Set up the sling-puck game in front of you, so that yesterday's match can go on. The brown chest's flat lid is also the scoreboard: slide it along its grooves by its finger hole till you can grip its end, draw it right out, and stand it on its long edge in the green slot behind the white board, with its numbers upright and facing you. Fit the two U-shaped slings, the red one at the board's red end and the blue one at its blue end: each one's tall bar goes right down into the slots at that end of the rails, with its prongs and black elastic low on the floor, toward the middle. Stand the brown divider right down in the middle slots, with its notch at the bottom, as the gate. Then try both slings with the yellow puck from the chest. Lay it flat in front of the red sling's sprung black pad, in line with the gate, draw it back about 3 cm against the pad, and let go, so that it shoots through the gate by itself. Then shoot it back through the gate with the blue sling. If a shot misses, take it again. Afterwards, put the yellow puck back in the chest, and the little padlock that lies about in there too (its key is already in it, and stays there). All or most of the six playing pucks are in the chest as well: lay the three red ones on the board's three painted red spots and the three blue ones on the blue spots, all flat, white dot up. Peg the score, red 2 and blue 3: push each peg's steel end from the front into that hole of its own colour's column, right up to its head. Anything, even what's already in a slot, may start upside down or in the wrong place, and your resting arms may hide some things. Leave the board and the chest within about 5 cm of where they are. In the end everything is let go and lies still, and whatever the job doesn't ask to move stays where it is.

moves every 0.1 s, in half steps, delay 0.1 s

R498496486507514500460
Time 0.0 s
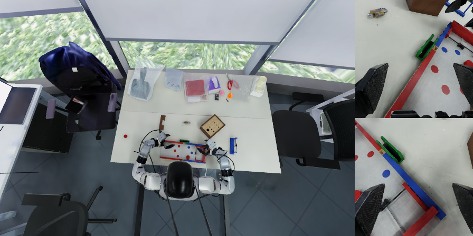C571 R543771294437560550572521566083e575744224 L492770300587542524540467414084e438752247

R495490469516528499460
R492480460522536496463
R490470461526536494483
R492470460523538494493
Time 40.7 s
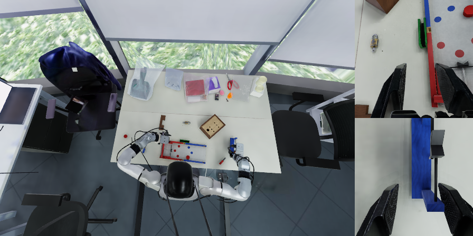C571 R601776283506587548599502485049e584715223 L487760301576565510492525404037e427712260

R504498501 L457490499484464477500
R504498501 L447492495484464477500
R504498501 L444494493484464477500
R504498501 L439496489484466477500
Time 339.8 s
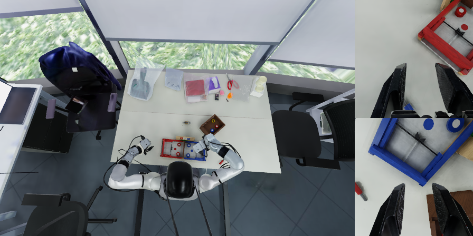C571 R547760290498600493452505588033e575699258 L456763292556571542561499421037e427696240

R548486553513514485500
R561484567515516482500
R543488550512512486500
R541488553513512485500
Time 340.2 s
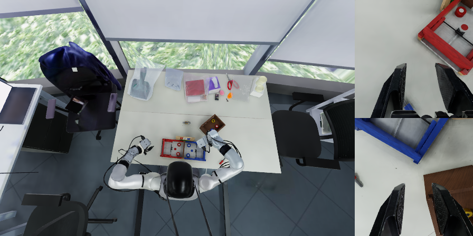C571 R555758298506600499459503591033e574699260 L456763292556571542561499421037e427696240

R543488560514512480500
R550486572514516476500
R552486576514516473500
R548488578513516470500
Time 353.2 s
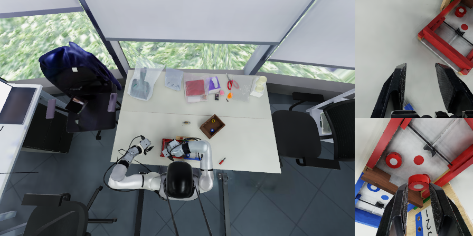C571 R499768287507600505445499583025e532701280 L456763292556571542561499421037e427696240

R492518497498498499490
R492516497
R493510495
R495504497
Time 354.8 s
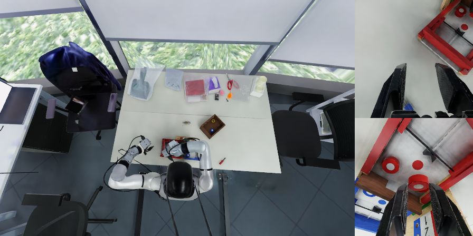C571 R498771286507600505444500583025e531703280 L456763292556571542561499421037e427696240

hold
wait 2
R499512502
R499524502
R498528503
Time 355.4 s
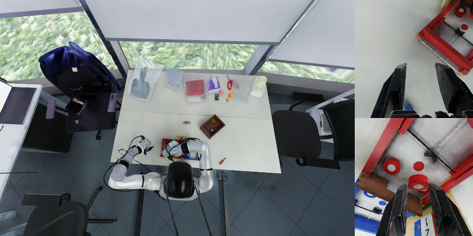C571 R498774286507600504444501583025e531705280 L456763292556571542561499421037e427696240

R499516504
R499514504
R500514503
R500518503
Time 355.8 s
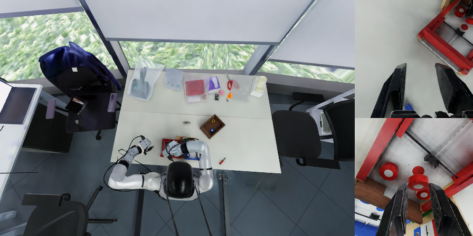C571 R497776286507600504444500583025e530707281 L456763292556571542561499421037e427696240

R500516503
R499518502
R500514503
R500508503
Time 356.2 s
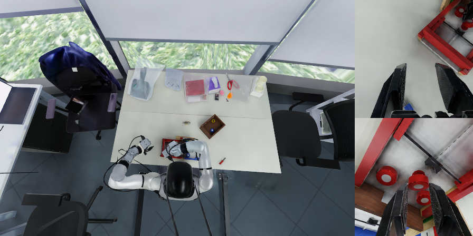C571 R497779286507600504444500583025e530709281 L456763292556571542561499421037e427696240

R500504503
hold
hold
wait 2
R500500500500498497514
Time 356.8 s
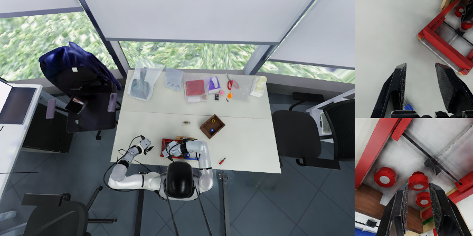C571 R497779287507600504444500583025e530709281 L456763292556571542561499421037e427696240

R500500500498498499508
R500500500500500500506
hold
hold
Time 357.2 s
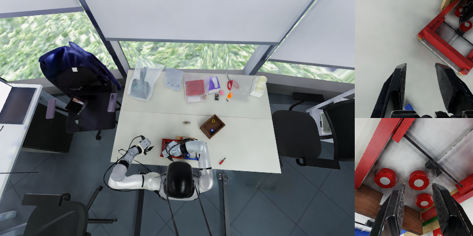C571 R497779287507600504443500582033e530709281 L456763292556571542561499421037e427696240

hold
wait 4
R501484498
R501466498
R510444502498504499500
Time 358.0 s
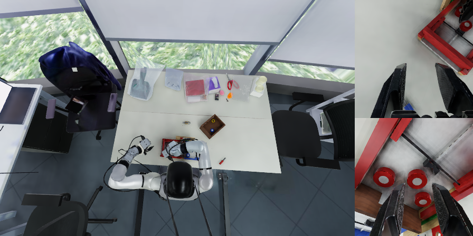C571 R497777287506600505443499582033e531707281 L456763292556571542561499421037e427696240

R517434504497510500500
R538422515497522505500
R553416518494530508500
R566418524496538509500
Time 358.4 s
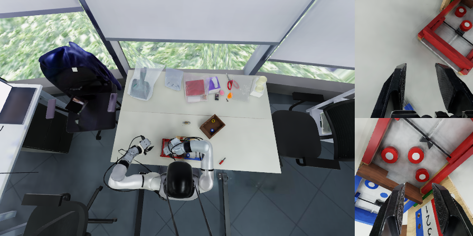C571 R504763291505600504455499589033e538699279 L456763292556571542561499421037e427696240

R566428522494538508500
R564440520493538510500
R568446526495538511500
R568454528496538509500
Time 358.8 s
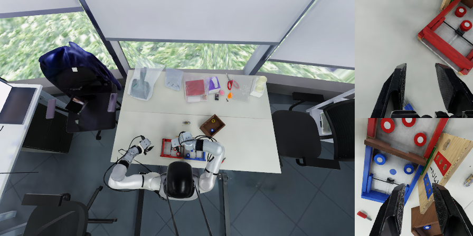C571 R516751295499600501478499598033e551692274 L456763292556571542561499421037e427696240

R567460530499538509500
R544474521499526504500
R549478527501528506500
R556478532501532508500
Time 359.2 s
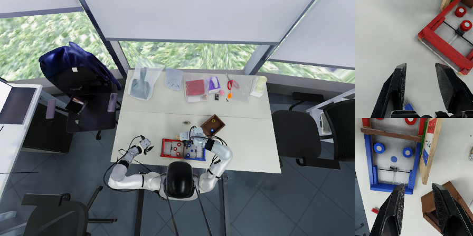C571 R526746298494600499497501600033e559690270 L456763292556571542561499421037e427696240

R546482528503526507500
R546488528501524506500
R557490530501530506500
R576492538503540510500
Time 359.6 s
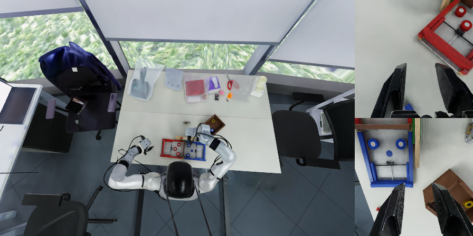C571 R537743304488599501519501598033e564691267 L456763292556571542561499421037e427696240

R580498539503542510500
R577506540503542510500
R577512540504540508500
R552508527504526505500
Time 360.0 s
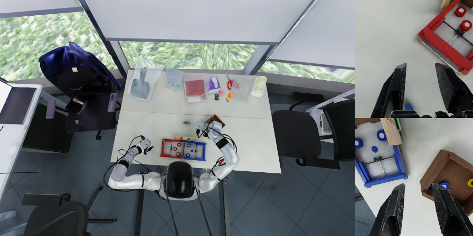C571 R548745309483599505540502592033e567694265 L456763292556571542561499421037e427696240

R552514527505526503500
R557522530507530505500
R552520527504528505500
R543520525505524506500
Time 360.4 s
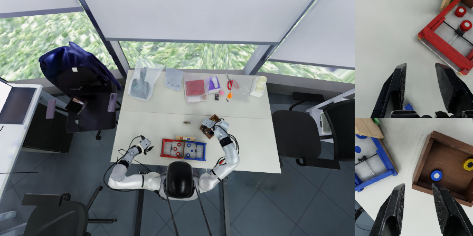C571 R558749313483598509555501583033e569697265 L456763292556571542561499421037e427696240

R534524524505520506500
R534528521505518506500
R528520522507516505500
R520512517505512503500
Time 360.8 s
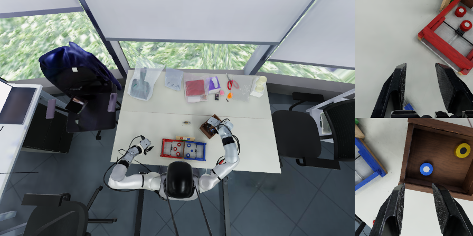C571 R564754316482597513564502577033e570700266 L456763292556571542561499421037e427696240

R511512512503508502500
R506514509
R501516508
R501514508502502501500
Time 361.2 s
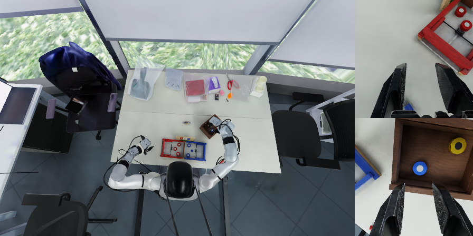C571 R566757317482597515567501575033e570702267 L456763292556571542561499421037e427696240

R501512508
R503512507502504501500
R503512507
R501506506
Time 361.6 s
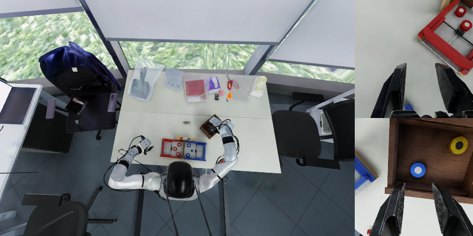C571 R567759318482597515568501573033e569704267 L456763292556571542561499421037e427696240

R499502504
R499498504
hold
hold
hold
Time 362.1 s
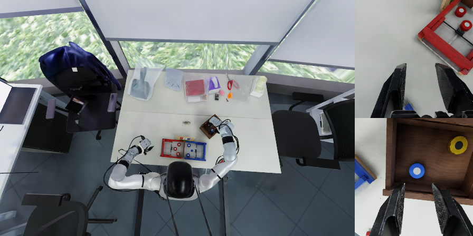C571 R567760318482597515568501573033e569704268 L456763292556571542561499421037e427696240

hold
hold
hold
hold
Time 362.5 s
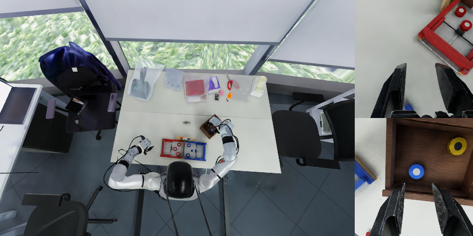C571 R567760318482597516568501573033e569705268 L456763292556571542561499421037e427696240

R496518502
R495532504
R494534505
R495526507
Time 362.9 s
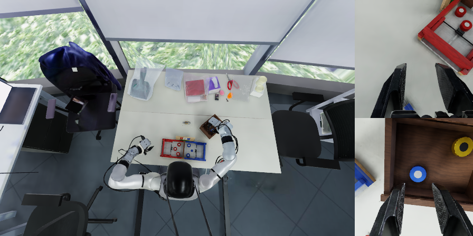C571 R566764318482597515568502573033e569706269 L456763292556571542561499421037e427696240

R495522507
R497518505
R498514503
R499514502
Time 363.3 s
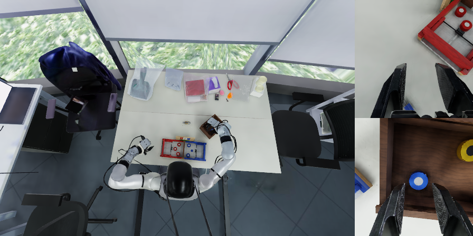C571 R565767319482597515568501573033e568708269 L456763292556571542561499421037e427696240

R499514502
R498516503
R498516503
R499510502
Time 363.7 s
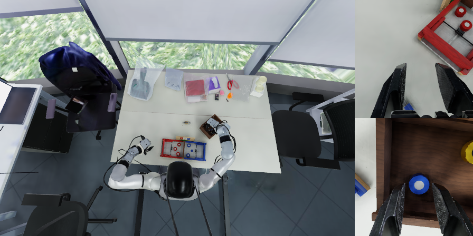C571 R565770319482597515568502573033e568710270 L456763292556571542561499421037e427696240

R500504503
hold
hold
hold
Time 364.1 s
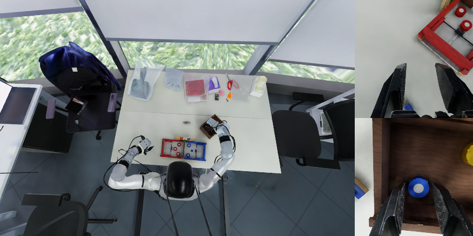C571 R565771320482597516568501573033e568710270 L456763292556571542561499421037e427696240

hold
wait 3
R501500498502500501467
R501500498502500501467
R500500500500500500475
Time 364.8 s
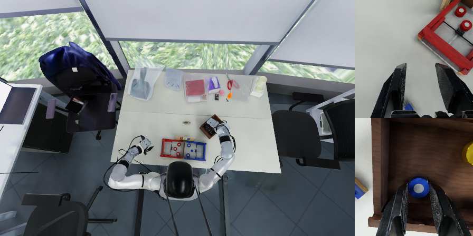C571 R565771319481597516568501573025e568710270 L456763292556571542561499421037e427696240

R497500500500500500475
R498500499500500500475
hold
hold
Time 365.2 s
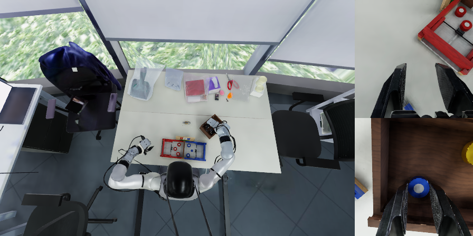C571 R565771320481597516568501573025e568710270 L456763292556571542561499421037e427696240

hold
hold
R498482499
R500466500
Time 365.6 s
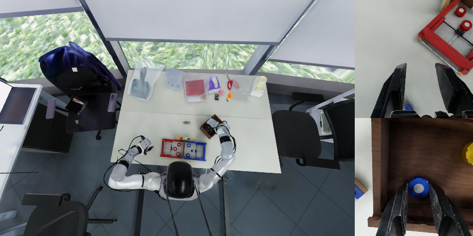C571 R565770319481597516568501573025e568709269 L456763292556571542561499421037e427696240

R495448497500498500490
R494440491500496500490
R475452470500486500490
R457472453498478499490
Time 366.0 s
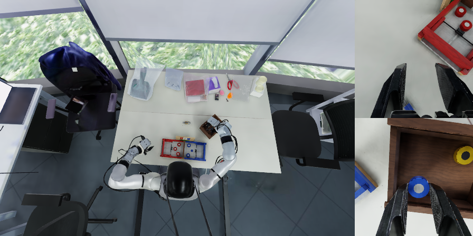C571 R563760318479596517566502575025e570705267 L456763292556571542561499421037e427696240

R463490459498480499490
R447494460500478503490
R445496456502476504490
R443496453502476504490
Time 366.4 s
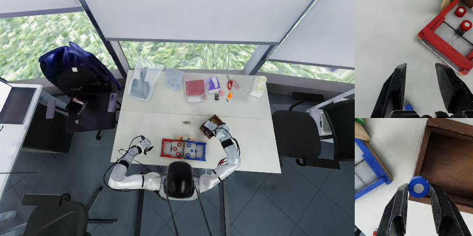C571 R556759310477597513557502582025e573702263 L456763292556571542561499421037e427696240

R436502452500472503490
R437504451502470501490
R433506446502468501490
R434510444502468501490
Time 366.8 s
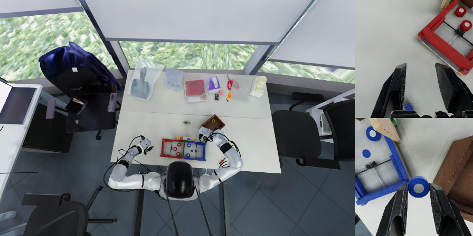C571 R546760301475596509542503591025e575701260 L456763292556571542561499421037e427696240

R434516444503470500490
R436518445503470500490
R440524446501472498490
R448526452500474500490e496522517
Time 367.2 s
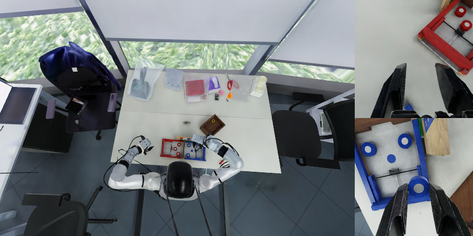C571 R535763291474597505526501597025e574701260 L456763292556571542561499421037e427696240

R457524460500478500490e495522518
R465516470503482500490
R471510479504486501490
R483516483500490500490
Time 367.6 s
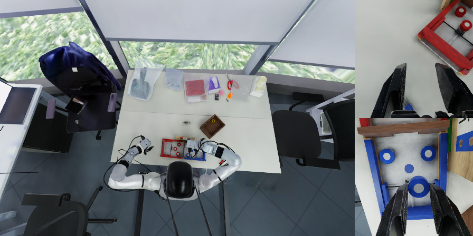C571 R529767285475597503515501599025e573704263 L456763292556571542561499421037e427696240

R488520489500494500490
R492520494
R493518495
R493518495
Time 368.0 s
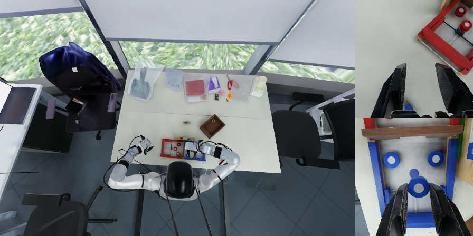C571 R528770284475597503513501599025e573705264 L456763292556571542561499421037e427696240

R493518495500496500490
R495516497
R497510498
R497506500
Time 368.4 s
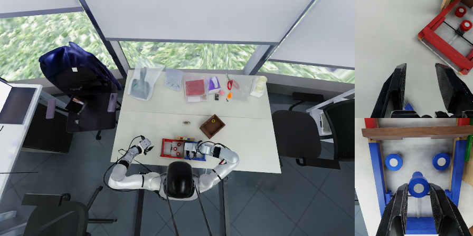C571 R527772283475597501512502599025e572707265 L456763292556571542561499421037e427696240

hold
hold
hold
hold
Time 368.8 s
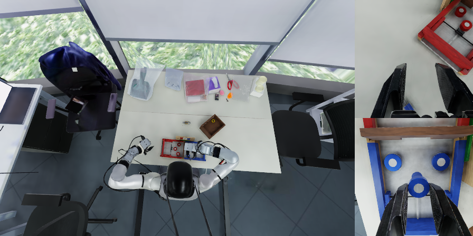C571 R527773283475597501512502599025e572707265 L456763292556571542561499421037e427696240

hold
hold
hold
R500512500
